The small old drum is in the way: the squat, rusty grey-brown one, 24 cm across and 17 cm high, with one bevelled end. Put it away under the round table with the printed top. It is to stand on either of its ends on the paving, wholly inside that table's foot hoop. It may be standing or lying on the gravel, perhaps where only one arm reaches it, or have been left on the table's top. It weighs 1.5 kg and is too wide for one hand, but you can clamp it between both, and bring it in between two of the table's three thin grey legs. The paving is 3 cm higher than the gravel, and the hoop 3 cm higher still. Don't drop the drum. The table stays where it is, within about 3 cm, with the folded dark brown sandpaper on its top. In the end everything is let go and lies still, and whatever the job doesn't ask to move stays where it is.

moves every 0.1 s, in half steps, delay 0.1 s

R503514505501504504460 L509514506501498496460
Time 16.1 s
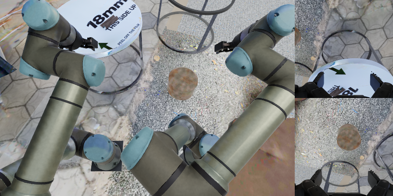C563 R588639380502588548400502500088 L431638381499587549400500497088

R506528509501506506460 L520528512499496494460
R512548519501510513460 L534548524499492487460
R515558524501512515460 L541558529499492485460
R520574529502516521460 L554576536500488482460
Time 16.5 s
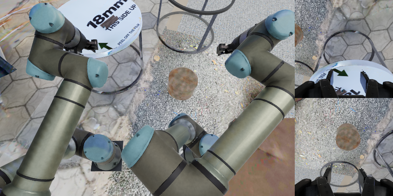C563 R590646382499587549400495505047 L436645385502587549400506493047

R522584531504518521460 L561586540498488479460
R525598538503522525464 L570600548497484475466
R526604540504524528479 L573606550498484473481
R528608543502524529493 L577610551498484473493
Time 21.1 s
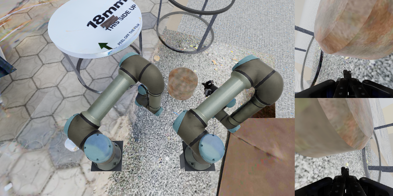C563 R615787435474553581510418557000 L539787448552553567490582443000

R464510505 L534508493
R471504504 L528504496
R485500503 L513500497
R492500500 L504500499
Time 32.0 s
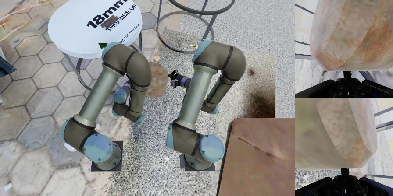C563 R543764439452553570493418557000 L481765430526554580508582443000

R454490504500492500500 L484486501
R454490504500494500500 L484488499501498496500
R454490504502494502500 L482488498
R456490505502494502500 L484488501502500498500
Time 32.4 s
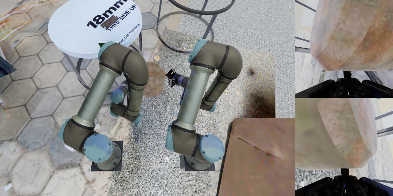C563 R538763440451554568491419557000 L475764430524554580510581442000

R456490505502492502500 L483486503502500498500
R459492501502494502500 L485488501
R456494503502494502500 L484490501502500498500
R458494505502494500500 L485490503
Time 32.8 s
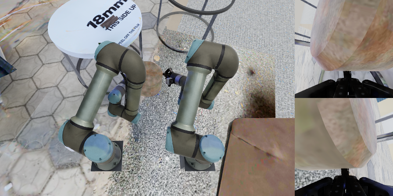C563 R532763442449553568490418557000 L470763430523554581511581443000

R456496505500494500500 L483490504502500498500
R454496503500494502500 L483494503500500498500
R456494505500494502500 L483492503
R456494507502492502500 L483490504502500498500
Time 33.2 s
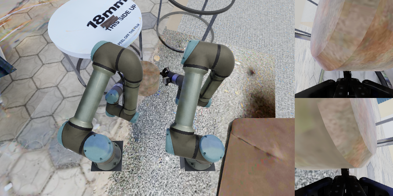C563 R527762443447553566489418556000 L464763430521554581512581443000

R456496505500492502500 L483490504
R458494505502494502500 L485490505502498498500
R456496503 L484492507
R458494507502496500500 L486492509
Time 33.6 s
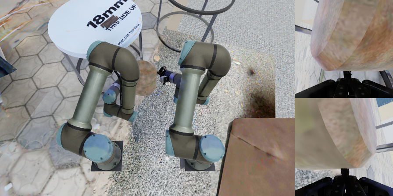C563 R521762445446553565488418556000 L459763430519554582513581443000

R456496507500494500500 L483492511502500498500
R458496507500494502500 L486490509
R456496507500494502500 L484490509
R456494507500494502500 L483490511502502498500
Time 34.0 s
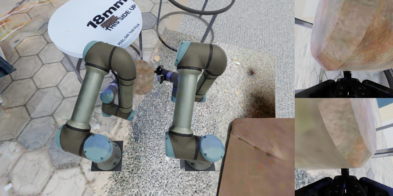C563 R516762447445553564487418556000 L454763431518554582514581444000

R456498507500494500500 L483490511502500498500
R460496506 L487490512
R459494508 L487488512
R459496508500494502500 L487488514502502498500
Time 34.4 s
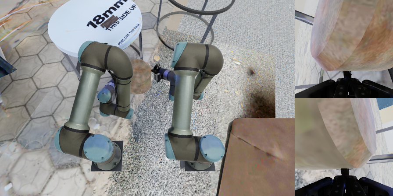C563 R511762449444553564486418556000 L449763432517554583515581444000

R455496509500494502500 L484488515
R458496507500494502500 L486490516502500498500
R456494507 L486488516
R458494507 L486488516
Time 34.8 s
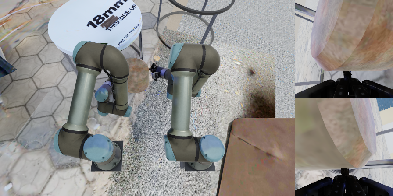C563 R506762452443553563485418556000 L445763434515554583516581444000

R455494509502494502500 L484488515
R458496507502494502500 L489488514502502498500
R459496508500494502500 L488488516
R458496507 L488488518
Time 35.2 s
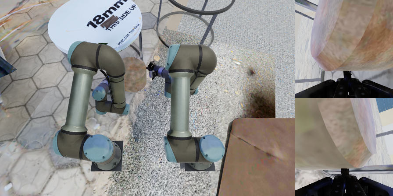C563 R501762455442553562484418555000 L440762436515554583517581444000

R457494509 L486488519502502498500
R457492511502494502500 L486486517
R457494509502494502500 L486488517
R455496509502494502500 L486488519502502498500
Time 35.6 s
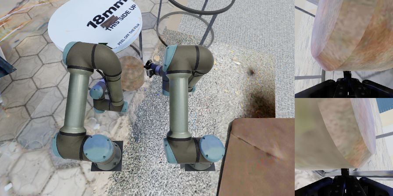C563 R496761458442553561484418555000 L435762438514554583517581444000

R455494509 L486488519
R459494508 L490488518
R459496508500494500500 L490488518502502498500
R459496510 L490490518
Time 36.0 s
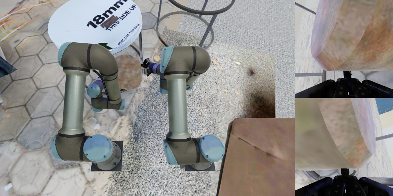C563 R491761461441553561484418555000 L431762441513554583518581444000

R455498511500494502500 L488490520
R457498509 L488490520502502500500
R455498509 L485490521
R457496509 L488490520
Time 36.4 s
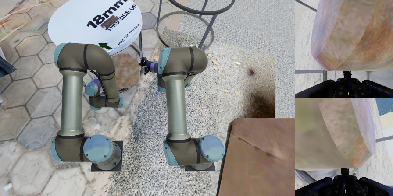C563 R486761464441553560483418555000 L426762443512554583518581444000

R455496509500494500500 L485490521
R459496508 L490490518504502499500
R458498507500494500500 L488492520
R459502510 L490494518
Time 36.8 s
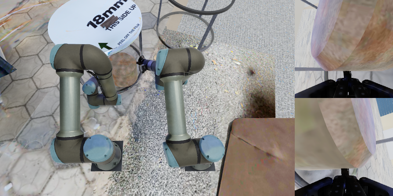C563 R481761467440554560482418555000 L421762446511553584519582445000

R457504509 L488498520
R457504509 L488500520500502498500
R455502509502494502500 L488500520
R455502509502494502500 L488500520
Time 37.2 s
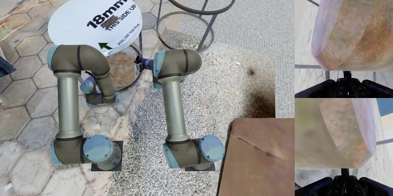C563 R477762470440553559482418555000 L417763449511554584520581445000

R455502509500494502500 L488500520
R458502505 L490500518502502500500
R460506506 L492504517
R460510504 L493508515
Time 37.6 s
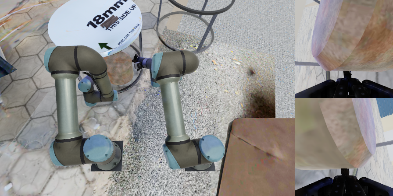C563 R472763473439554559481418555000 L413764452510554584520581445000

R456514503502494502500 L488510516
R458514503502494502500 L490510516
R456514505500494502500 L490510516502502498500
R456512505 L490510516
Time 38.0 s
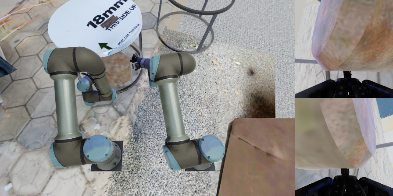C563 R468767476438553558481418554000 L408767454510554584520581446000

R456512505 L490510516
R461510502 L492508517
R463514500 L495512513502502500500
R466518497502494502500 L498516510
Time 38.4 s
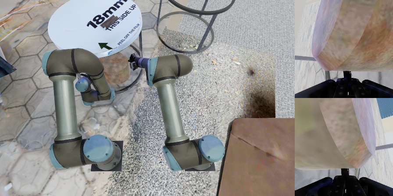C563 R464769478438553558481418555000 L405770456509553584521582446000

R464522496502494502500 L498518510
R464518494502494502500 L498516510
R466514495 L500514510
R469514493 L502512509
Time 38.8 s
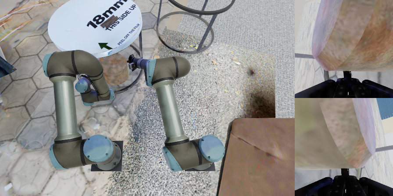C563 R461774479438553558480418554000 L402774456508553584521582446000

R471512494 L502510509
R471512494 L505508507
R473510494 L505508507500502498500
R473508494 L507506508
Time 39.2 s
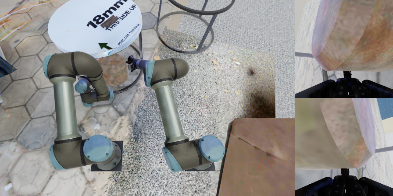C563 R459777480438553558480418554000 L400777457508554584521582446000

R475506493 L507504508
R473506492 L505504507
R475504491 L507502508
R479502491 L509502506
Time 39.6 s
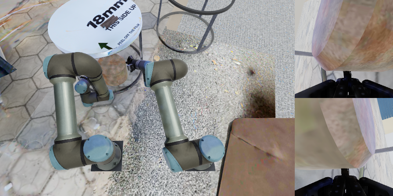C563 R458779481438553558480418554000 L399779457508554584522581446000

R482502490 L511502504
R482504490 L511502504
R482506490 L511502504
R482504490 L513500505
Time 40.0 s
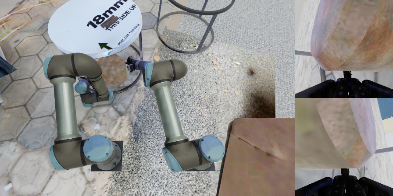C563 R458780481438553558480418554000 L399780457508554584522581446000

R482504490 L513500505
R476502489 L507500506
R480504488 L511500506
R483506486 L511500504
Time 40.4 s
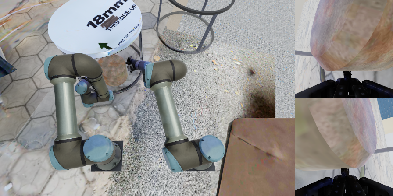C563 R458780481438552558481418553000 L399781458508554584522581446000

R483508486 L511502504
R481510486 L512504503
R476506487 L510504502
R477506485 L508502502
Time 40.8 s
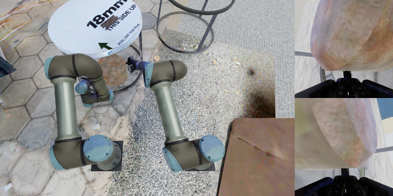C563 R459781481438553558480418554000 L400781457509553584522581446000

R477502491 L507500504
R484500488 L508500502
R486500489 L508500502
R486500489 L508500502
R486500489 L508500502
R488500489 L508500502
R488500489 L510500502
R488500489 L510500502
R488500491 L510498502
R488500491 L510500502
R488500491 L510500502
R488500491 L510500502
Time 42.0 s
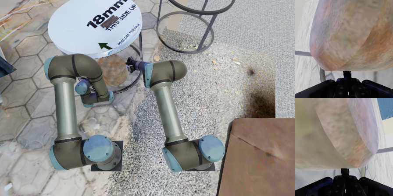C563 R458781481437552558480418553000 L399781458508553584521582446000

R488500491 L510500502
R488500491 L510500502
R488500491 L510500502
R488500491 L510500502
R495500493 L500500498
R505500497 L493500496
R510500500 L487500493
R513500505 L483500494
R509498504 L491500496
R503498503 L496500499
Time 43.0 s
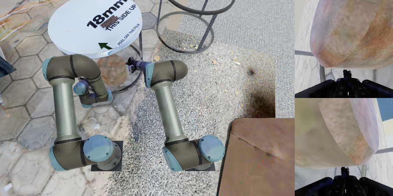C563 R460782481436552557480418554000 L397781456509553584521582446000

hold
R502496502
hold
hold
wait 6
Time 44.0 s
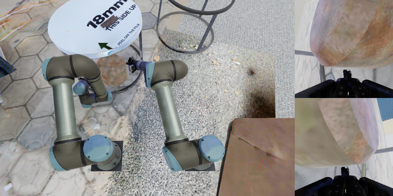C563 R460781481436552557480418554000 L397781456509553584521582446000

R514498491500498500540 L496498483500500500540
R529498480500498500540 L493496466500500500540
R540490455500500500540 L501488439502500500540
R542482439500500500540 L511480429502500500540
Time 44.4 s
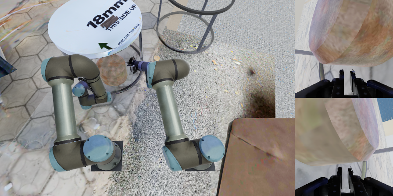C563 R464781477436553556480418554025 L396781451509553584521582446026

R545470415500500500540 L526468407500500500540
R547462406500500500540 L532460398500500500540
R544456399500500500537 L536452397500500500536
R541454404500500500525 L535452403502500500523
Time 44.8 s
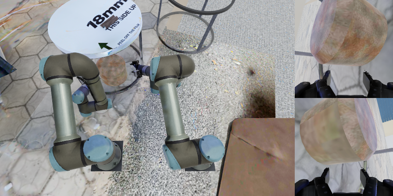C563 R472775461436553556480418554075 L402775433510553584521582446078

R537456414500500500513 L533454413500498500510
R533460421 L532460419
R526466434 L526464434
R523470441 L525468442
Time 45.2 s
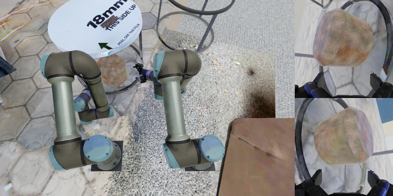C563 R479767446436553556480418554087 L408768418509553584521582446088

R518476455 L518472455
R517480461 L517478461
R509490479 L509486479
R504496491 L504492493
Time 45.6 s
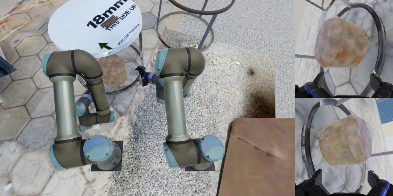C563 R481764438436553556480418554087 L411764411509553584521582446088

hold
hold
hold
hold
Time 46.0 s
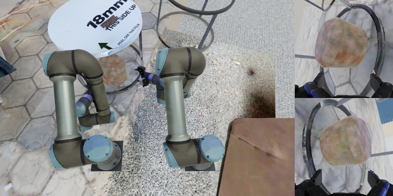C563 R481764438436553556480418554087 L411764411509553584521582446088

hold
hold
hold
hold
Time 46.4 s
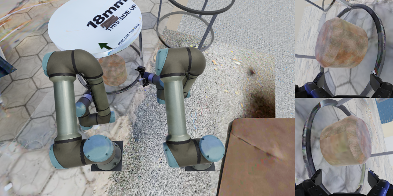C563 R481764438436553556480418554087 L411764411509553584521582446088

hold
hold
hold
hold
